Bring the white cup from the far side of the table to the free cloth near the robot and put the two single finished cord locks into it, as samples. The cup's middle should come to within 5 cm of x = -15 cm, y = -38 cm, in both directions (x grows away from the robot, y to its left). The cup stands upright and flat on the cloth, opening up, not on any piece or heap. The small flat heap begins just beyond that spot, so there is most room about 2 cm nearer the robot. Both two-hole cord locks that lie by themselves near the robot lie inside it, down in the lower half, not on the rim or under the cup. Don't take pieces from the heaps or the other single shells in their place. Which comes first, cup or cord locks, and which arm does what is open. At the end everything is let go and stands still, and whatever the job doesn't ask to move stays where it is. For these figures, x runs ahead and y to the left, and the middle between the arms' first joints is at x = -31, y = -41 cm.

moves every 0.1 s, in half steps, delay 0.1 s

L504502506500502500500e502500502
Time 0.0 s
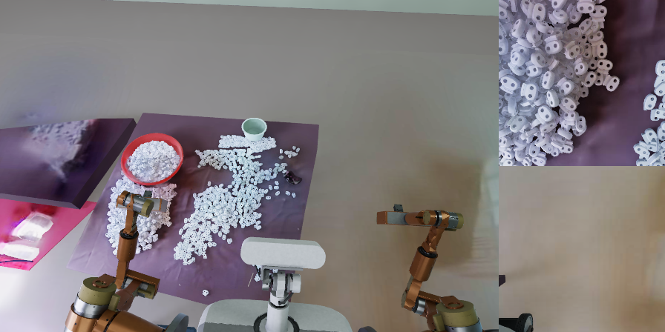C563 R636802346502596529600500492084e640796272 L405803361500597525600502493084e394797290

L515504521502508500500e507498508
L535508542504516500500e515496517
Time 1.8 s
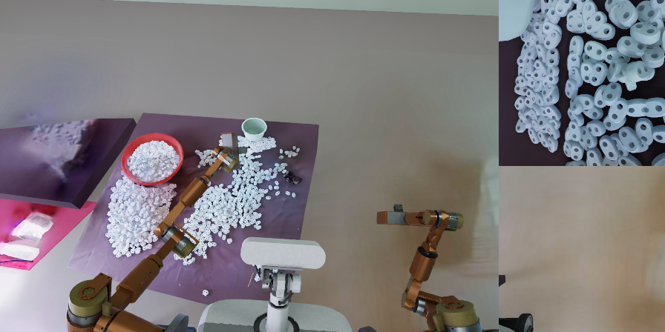C563 R636802346502596529600500492084e640796272 L490821437524583550505550414084e430772328

L546492553521528515500e532462526
L533490546519522513500e525466520
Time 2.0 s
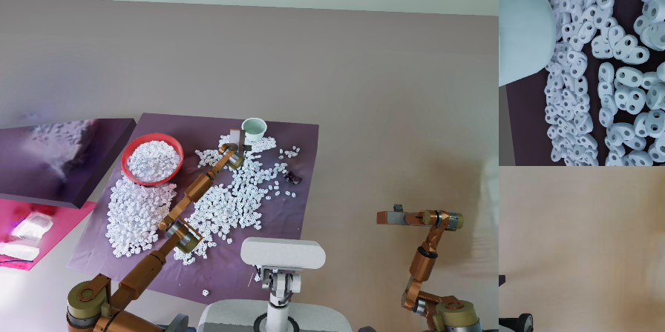C563 R636802346502596529600500492084e640796272 L496821443526581553490557419084e434768331

L524490536515518509500e519472515
L518490525511512507500e515480511
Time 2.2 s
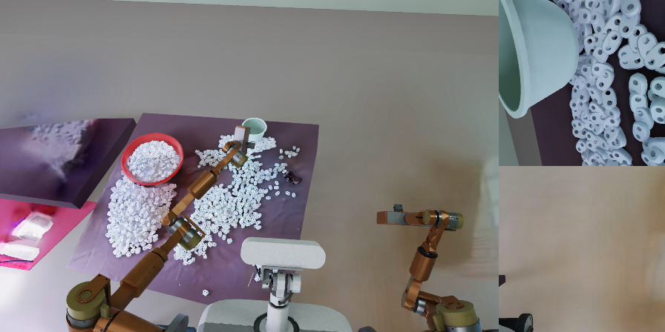C563 R636802346502596529600500492084e640796272 L499820448526578557480562424084e436764334

L509492515506506504500e508490505
L504496506e502498502
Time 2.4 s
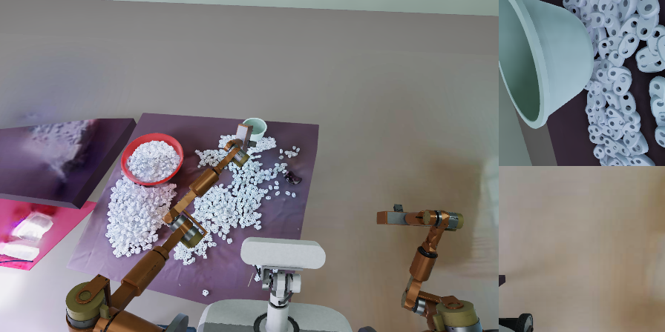C563 R636802346502596529600500492084e640796272 L500819450526577558475564427084e438762335

hold
hold
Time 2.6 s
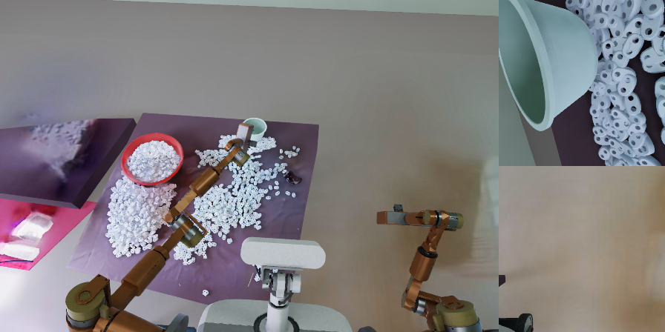C563 R636802346502596529600500492084e640796272 L501819450526577558474564427084e438762335

hold
hold
L500504506502498498473
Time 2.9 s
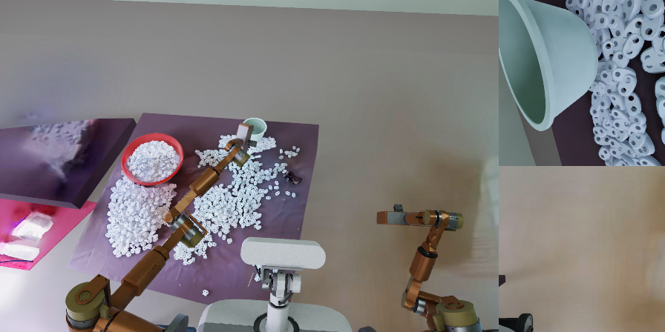C563 R636802346502596529600500492084e640796272 L501819450527577558475564427084e438762335

L503510512504498496473
L503512512504500496491
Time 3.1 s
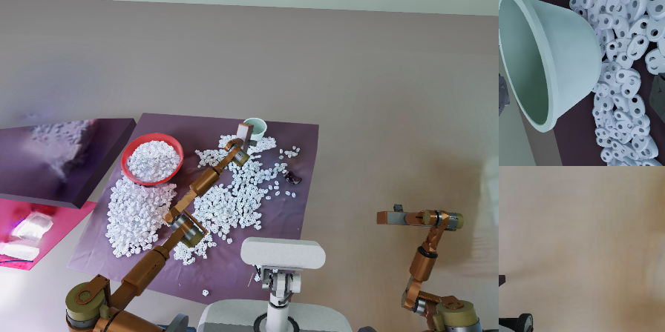C563 R636802346502596529600500492084e640796272 L501819451527576559476565428063e438762335

L503510510
L501508508502498498500
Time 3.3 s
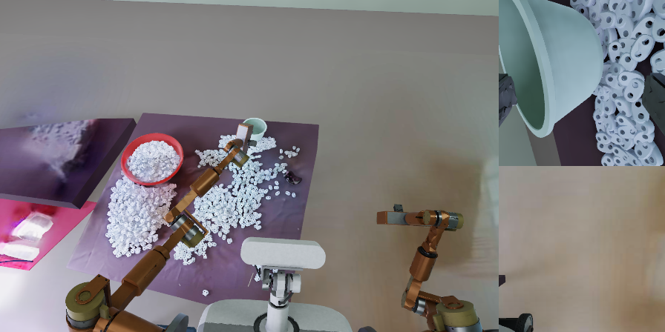C563 R636802346502596529600500492084e640796272 L501821452528575560477566429059e439762335

L501506508504498498500
L503508508
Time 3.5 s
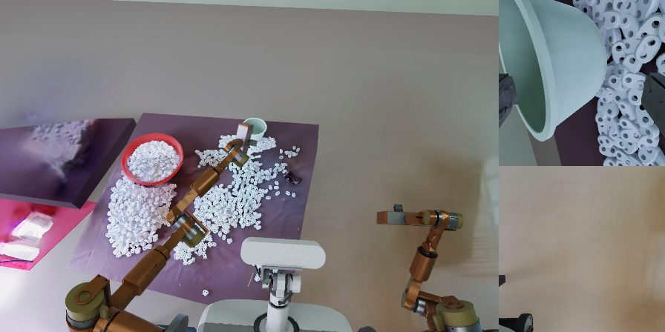C563 R636802346502596529600500492084e640796272 L501821453528574561477567429058e440761335

L502506506
L502504504502500498500
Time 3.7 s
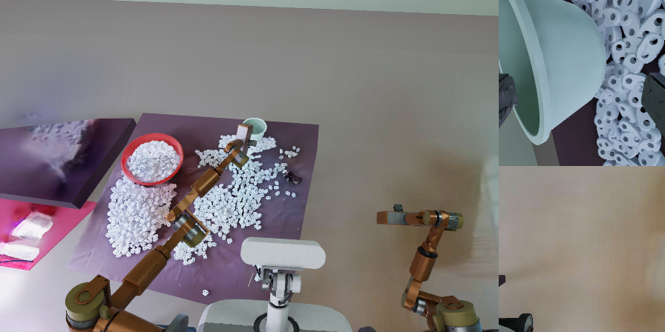C563 R636802346502596529600500492084e640796272 L501823454528574562478567429058e440761335

L500504506
L500506506502498498500
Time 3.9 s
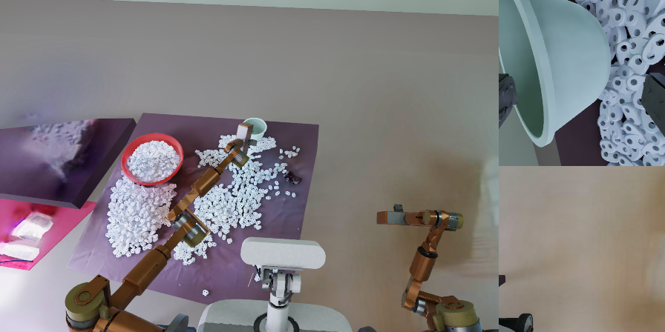C563 R636802346502596529600500492084e640796272 L502823455529573562478568430058e441760335

L500504504
L502504504
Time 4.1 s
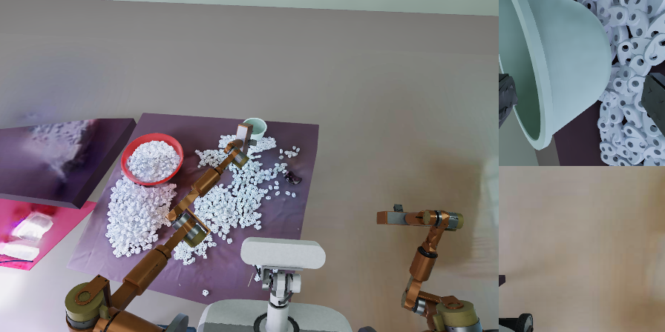C563 R636802346502596529600500492084e640796272 L502823455529572563479569430058e441760335

L502504504502500500500
L502502504
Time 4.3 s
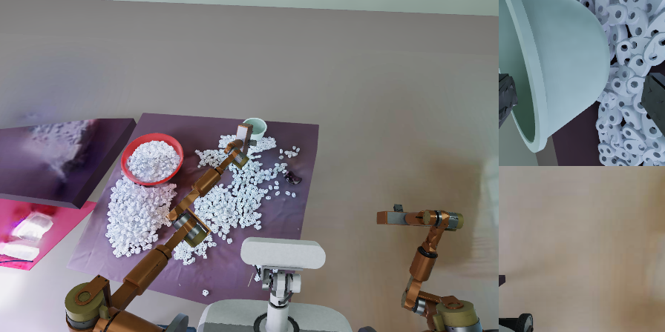C563 R636802346502596529600500492084e640796272 L502824456529572563479569431058e441760335

L500504502
L500502504502500498500
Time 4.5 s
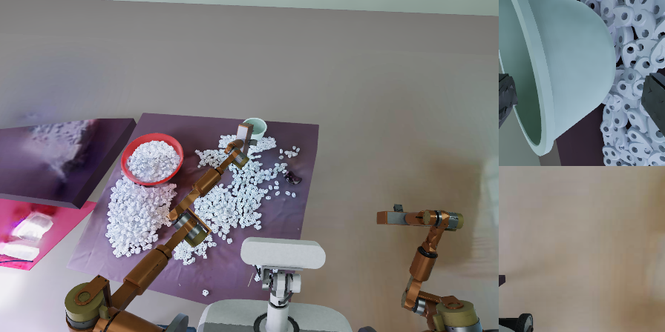C563 R636802346502596529600500492084e640796272 L502824456529571564479570431058e442759335

L500502504
L500504502
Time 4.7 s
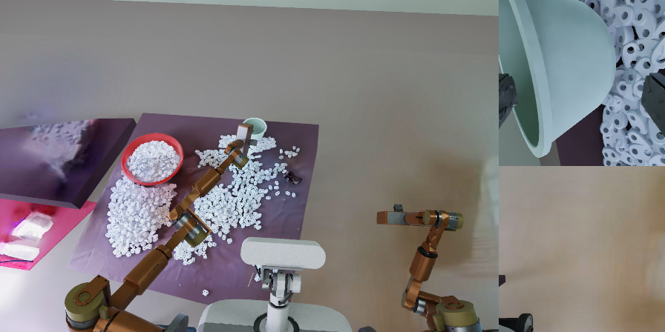C563 R636802346502596529600500492084e640796272 L502824456529571564480570432058e442759335

L500504502
L502502504502498498500
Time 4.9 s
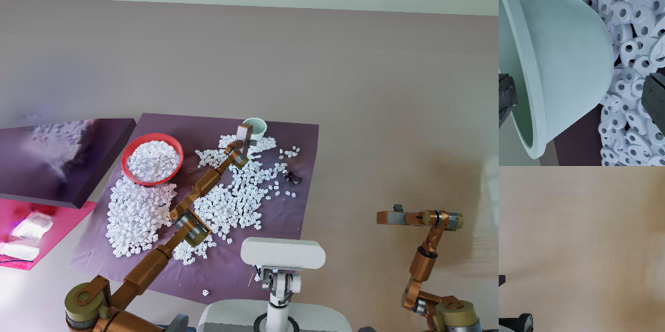C563 R636802346502596529600500492084e640796272 L502825457529571564480570432058e442759335

L502502504
L500504502
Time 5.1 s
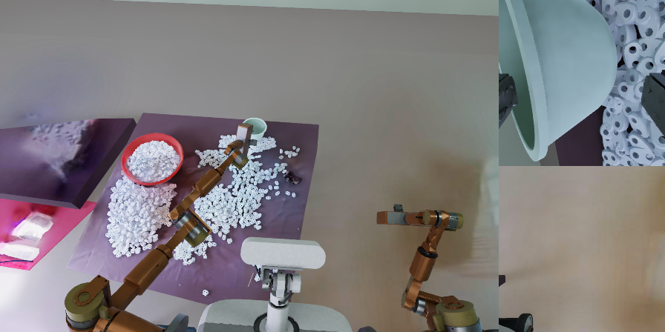C563 R636802346502596529600500492084e640796272 L502825457530570565481571432058e443759335

L500504504
hold
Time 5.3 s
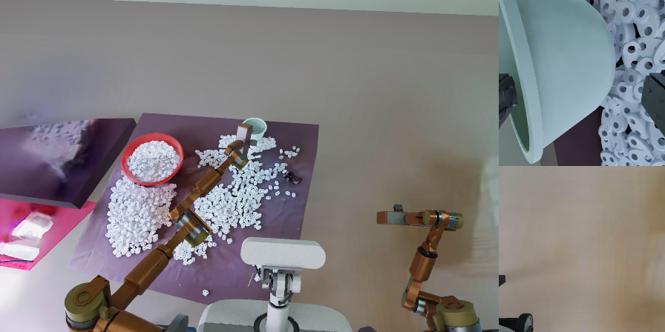C563 R636802346502596529600500492084e640796272 L502826457529570565481571432058e443759335

hold
hold
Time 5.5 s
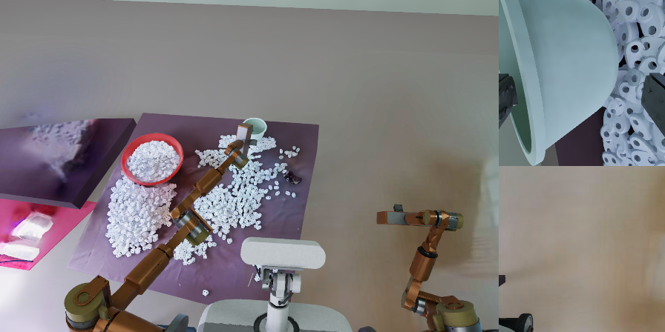C563 R636802346502596529600500492084e640796272 L502826458529570565481571432058e444758336

hold
L500502498500500500495
L500502496500500500495
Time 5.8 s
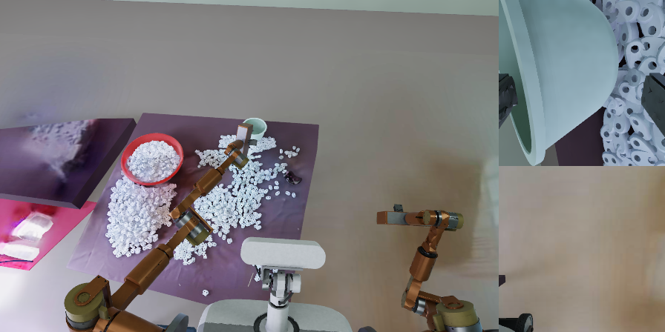C563 R636802346502596529600500492084e640796272 L502826458529570565481571432058e444758336

L498504496500500500490
L498504496500500500495
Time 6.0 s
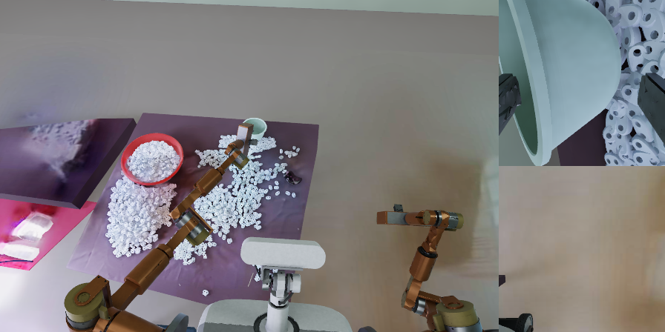C563 R636802346502596529600500492084e640796272 L503825458530570565481571433052e444758336

L500504496500500500490
L500504496500500500495
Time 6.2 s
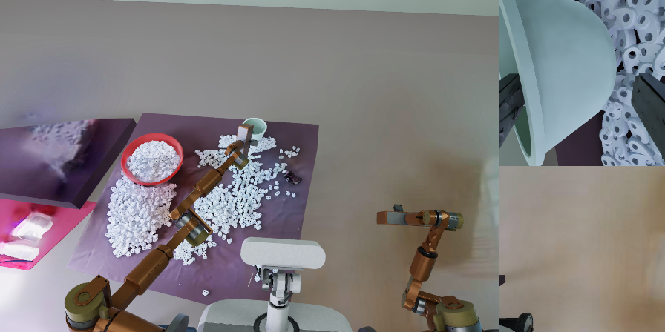C563 R636802346502596529600500492084e640796272 L503826457530570565481571432049e443759335

L498504496500500500490
L498504496500500500495
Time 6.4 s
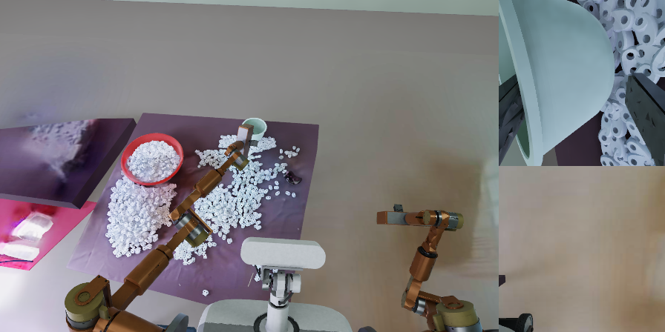C563 R636802346502596529600500492084e640796272 L503826457530570565481571433040e443759335

L498504496500500500490
L498506496500500500495
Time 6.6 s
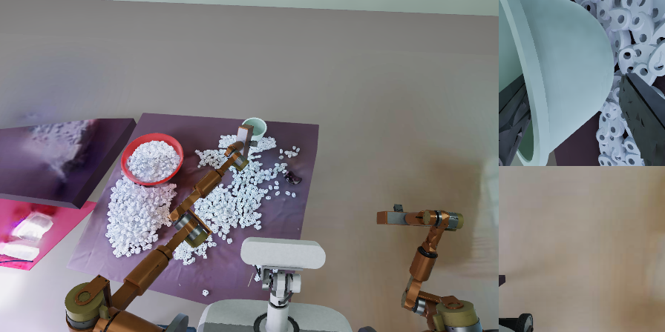C563 R636802346502596529600500492084e640796272 L503826456530569565481572433033e442760335

L498506496500500500490
L500504496500500500495
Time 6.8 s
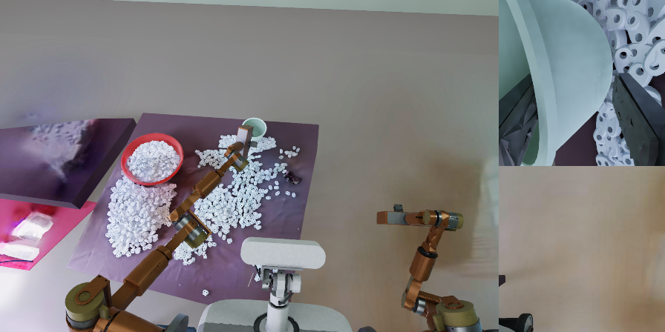C563 R636802346502596529600500492084e640796272 L502827456530569565481572433027e442760334

L500502498500498500490
L498502500500498500495
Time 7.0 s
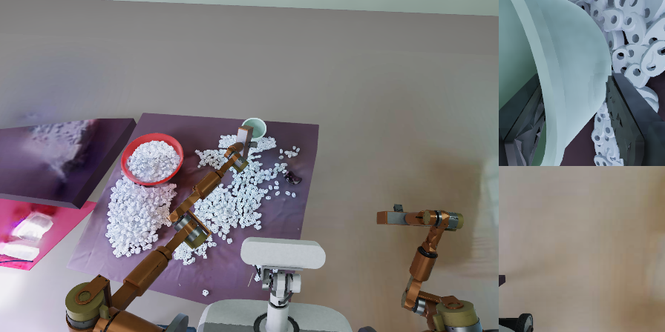C563 R636802346502596529600500492084e640796272 L502827456530569565481572433022e442761334

L500502500500500500491
L500500500500500500495
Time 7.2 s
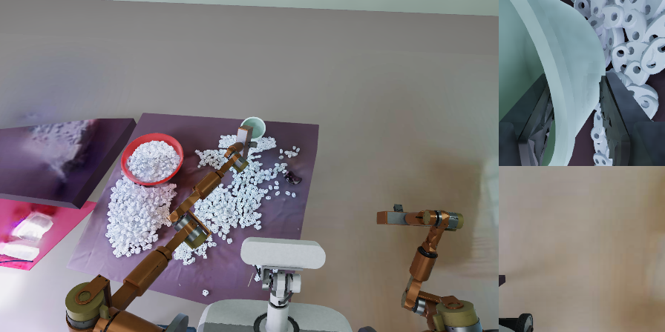C563 R636802346502596529600500492084e640796272 L502827456530569566481572433016e442761334

L500498500500500500494
L500500498500500500495
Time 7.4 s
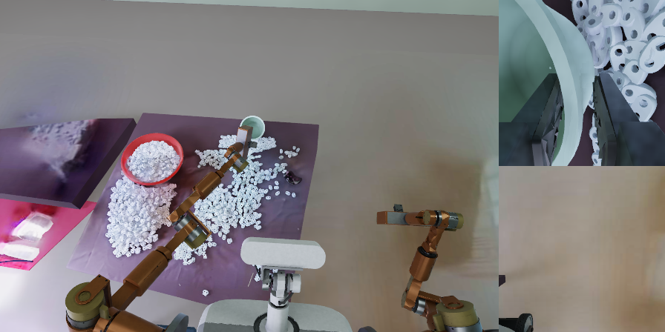C563 R636802346502596529600500492084e640796272 L502827456529570565481571433011e442761334

L500500500500500500495
L500500500500500500495
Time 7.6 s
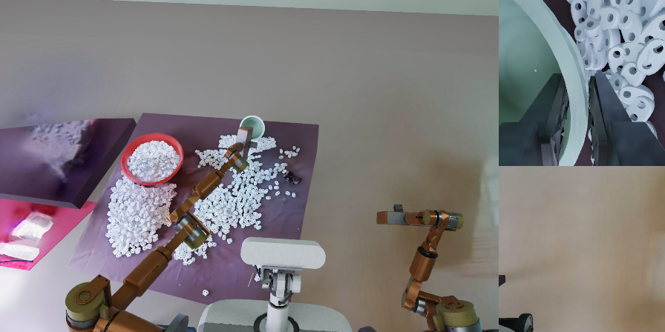C563 R636802346502596529600500492084e640796272 L502827455530570565481571432009e442761334

L500500500500500498495
L500500500500500500505
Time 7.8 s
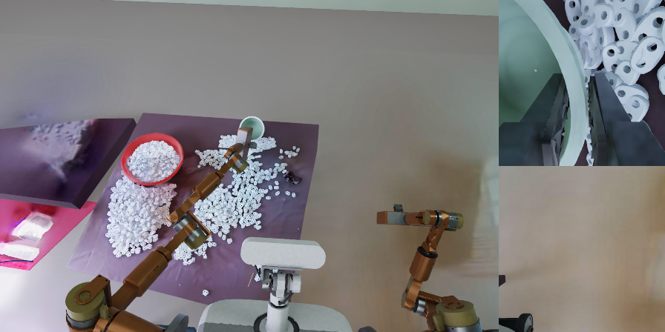C563 R636802346502596529600500492084e640796272 L502828455529570565481571432008e442761334

hold
hold
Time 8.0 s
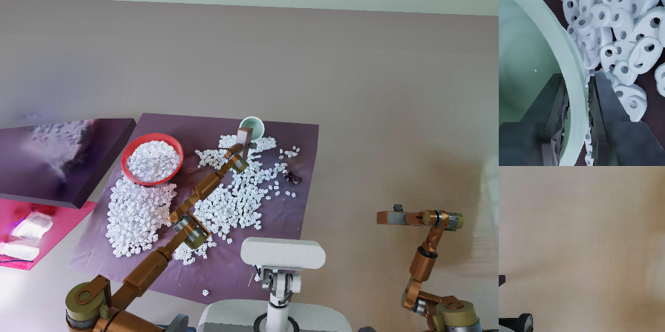C563 R636802346502596529600500492084e640796272 L502829455529570565481571432008e442761334

hold
L502498498e498502500
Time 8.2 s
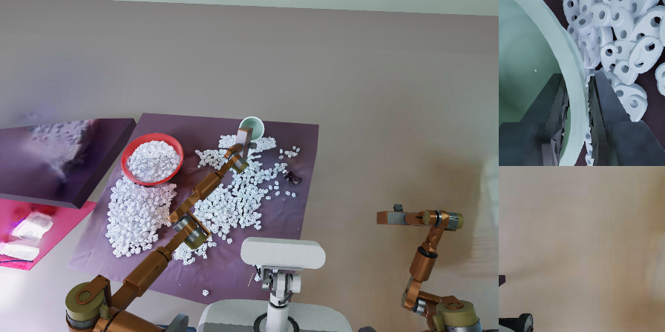C563 R636802346502596529600500492084e640796272 L502829455529570565481571432008e442761334

L506492494e496504498
L511486487498500498500e492508497
